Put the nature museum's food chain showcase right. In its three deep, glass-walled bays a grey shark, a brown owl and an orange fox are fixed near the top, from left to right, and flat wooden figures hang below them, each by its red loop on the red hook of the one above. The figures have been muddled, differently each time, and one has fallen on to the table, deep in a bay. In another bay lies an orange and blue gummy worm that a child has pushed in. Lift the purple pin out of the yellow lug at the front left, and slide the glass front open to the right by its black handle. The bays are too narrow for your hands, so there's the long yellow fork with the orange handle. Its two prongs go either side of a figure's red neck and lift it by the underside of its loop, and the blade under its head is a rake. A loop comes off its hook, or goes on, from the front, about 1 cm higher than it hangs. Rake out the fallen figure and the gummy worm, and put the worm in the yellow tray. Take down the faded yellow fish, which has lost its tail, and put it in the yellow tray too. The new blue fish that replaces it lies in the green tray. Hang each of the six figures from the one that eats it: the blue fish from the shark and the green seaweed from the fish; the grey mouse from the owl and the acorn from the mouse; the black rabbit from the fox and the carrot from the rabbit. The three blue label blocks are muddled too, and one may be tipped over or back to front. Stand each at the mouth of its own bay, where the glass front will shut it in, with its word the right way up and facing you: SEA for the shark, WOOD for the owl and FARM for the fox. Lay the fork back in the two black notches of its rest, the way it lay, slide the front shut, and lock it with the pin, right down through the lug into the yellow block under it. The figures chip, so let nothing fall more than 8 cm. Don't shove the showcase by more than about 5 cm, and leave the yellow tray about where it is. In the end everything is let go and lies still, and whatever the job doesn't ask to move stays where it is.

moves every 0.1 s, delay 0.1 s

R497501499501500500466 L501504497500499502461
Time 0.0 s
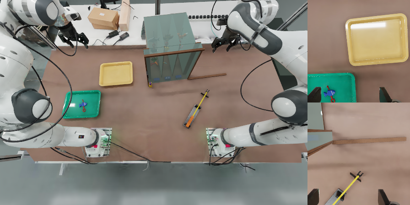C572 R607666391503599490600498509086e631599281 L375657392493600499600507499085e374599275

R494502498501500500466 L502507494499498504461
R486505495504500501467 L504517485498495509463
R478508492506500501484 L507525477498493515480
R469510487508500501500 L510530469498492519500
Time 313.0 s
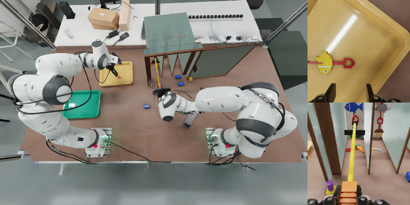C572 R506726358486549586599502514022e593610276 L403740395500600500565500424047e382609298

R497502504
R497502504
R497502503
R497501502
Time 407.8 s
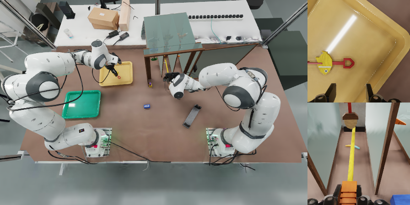C572 R529749399487558581599502514022e598624306 L403740395500600500565500424046e370610300

R497509505
R498507504
R499504502
hold
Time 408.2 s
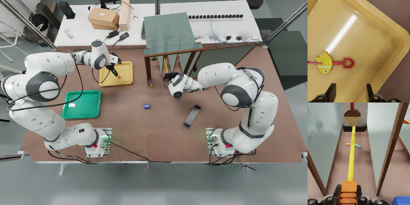C572 R528752400488558581599500515022e598625307 L403740395500600500565500424046e370610300

R500498499
R501497499
R502497499
R502498499
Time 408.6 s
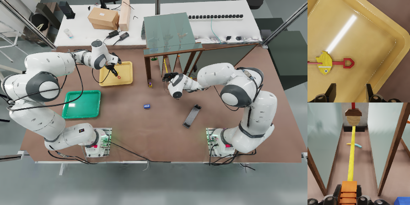C572 R527752400488558581599500515022e598626308 L403740395500600500565500424046e370610300

R502498499
R502498498
R502498498
R502498498
R502498498
R502498498
R502498498
R502498498
R502498498
R502498498
R502499498
R502500498
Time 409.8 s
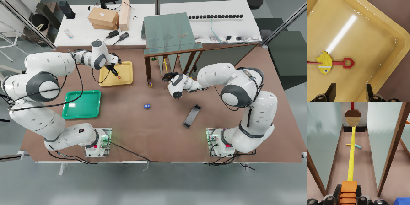C572 R527752400488558581599500514022e598626308 L403740395500600500565500424046e370610300

R501500498
hold
hold
hold
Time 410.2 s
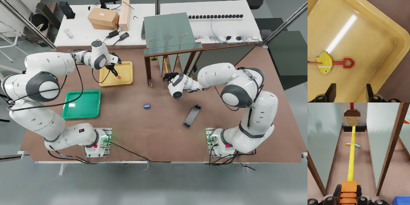C572 R528752400488558581599500514022e598625307 L403740395500600500565500424046e370610300

hold
R500502500
R501504500
R501507499
R501510498
R501510495
R501510492
R501508488
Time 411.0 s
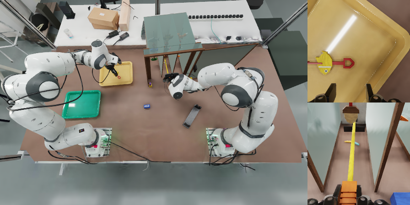C572 R529753398489558580599499514022e598625307 L403740395500600500565500424046e370610300

R501507485500500502490
R501504478
R503503471
R505502464500501502490
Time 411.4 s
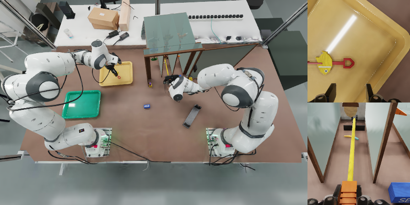C572 R530755393490559580599498514022e598624306 L403740395500600500565500424046e370610300

R507501460
R508500458e506485488
R510500458500502503490e507486488
R510500458499503503490
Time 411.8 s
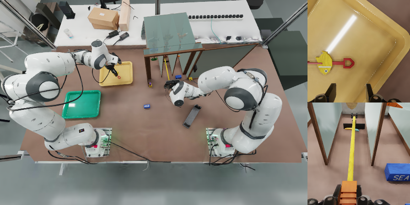C572 R532756382490559580599498515022e598621303 L403740395500600500565500424046e370610300

R511499460499503503490
R510499461499502503490
R509499461499502503490
R508498460500502503490
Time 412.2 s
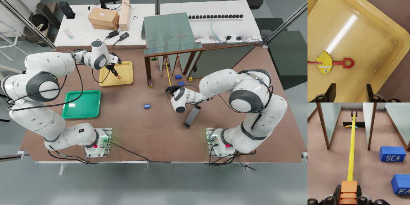C572 R534757370490560579599497514022e599618299 L403740395500600500565500424046e370610300

R508498459500502503490
R508497459500502504490e505489487
R507496459500502504490e506489488
R507495461500502504490
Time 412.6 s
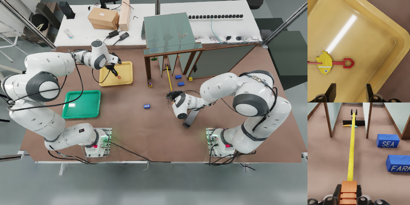C572 R537758358490561579599497514022e599615295 L403740395500600500565500424046e370610300

R507495462499502504490
R506494463499502504490
R506494463499503504490
R506494462500503504490
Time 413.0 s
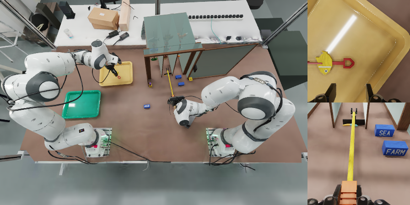C572 R539758346490562578599497515022e600613292 L403740395500600500565500424046e370610300

R506494460500503504490
R505494460500503504490
R502494460500502505490e502493486
R496492461500502505490e501494488
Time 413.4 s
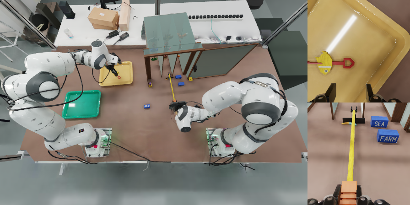C572 R542758334492563577599496513022e600611288 L403740395500600500565500424046e370610300

R492492461500503505490
R488492462500504505490
R483492463500504505490
R480493462500504506490
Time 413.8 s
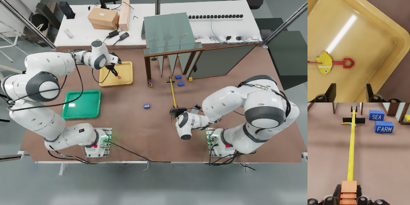C572 R542757320494563577599495511022e599610284 L403740395500600500565500424046e370610300

R477494461500503506490
R476495460500504506490
R474496460499504506490
R472498460499505506490
